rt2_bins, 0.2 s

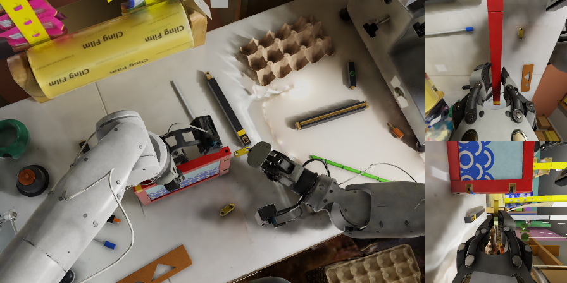R 428 -187 90, 80 59 1, 0 -1 100, 8. L 436 -19 151, 0 -26 -97, -100 1 0, 19. Camera 200 2 1063, 28 -12 -95, -39 -92 0

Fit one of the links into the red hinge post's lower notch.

0 128 129 127 126 128 129 255 128 128 128 128 128 128 245
